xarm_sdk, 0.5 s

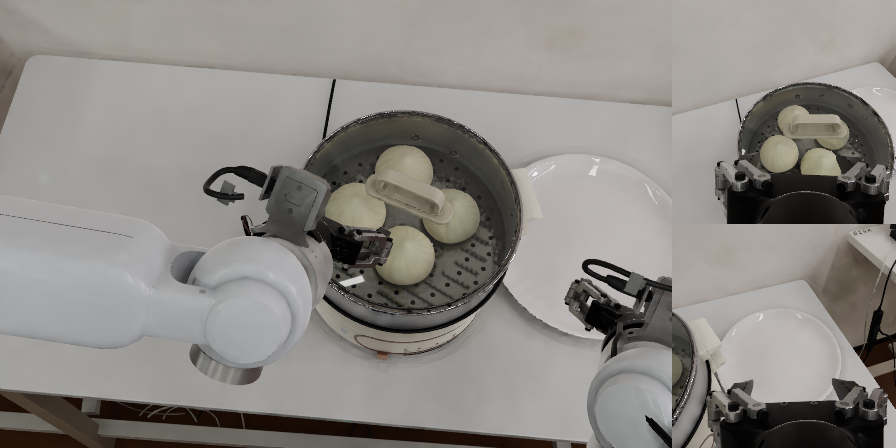R 466 -345 260, 64 -20 -75, -29 -96 0, 89. L 489 -16 345, 63 -22 -74, -33 -94 0, 90. Camera 111 -53 1089, 44 6 -90, 13 -99 0
right.set_servo_cartesian([465.5, -345.3, 260.3, 180.0, -41.6, -17.0])
right.set_gripper_position(840)
left.set_servo_cartesian([488.9, -15.9, 344.7, 179.9, -42.1, -19.4])
left.set_gripper_position(844)

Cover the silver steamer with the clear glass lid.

finish()
